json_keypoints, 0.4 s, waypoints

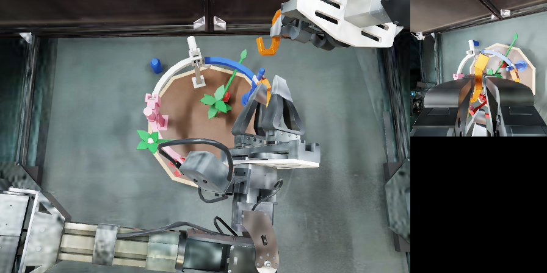R 227 -92 342, 35 49 -80, -1 -85 -53, 7. L 157 -78 317, 99 -8 8, 11 53 -84, 28. Camera 2 5 718, 22 1 -98, -1 -100 -1
{"right": {"points": [185.5, -151.3, 438.1, 227.0, -80.7, 349.3, 226.8, -103.9, 334.9]}, "left": {"points": [37.4, -68.4, 307.1, 159.3, -64.9, 296.6, 154.0, -90.5, 336.9]}}

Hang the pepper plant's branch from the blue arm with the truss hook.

{"right": {"points": [172.4, -155.7, 425.4, 214.3, -88.4, 334.8, 214.1, -105.4, 324.3]}, "left": {"points": [41.7, -64.4, 320.4, 163.7, -60.0, 310.8, 158.2, -84.9, 352.1]}}
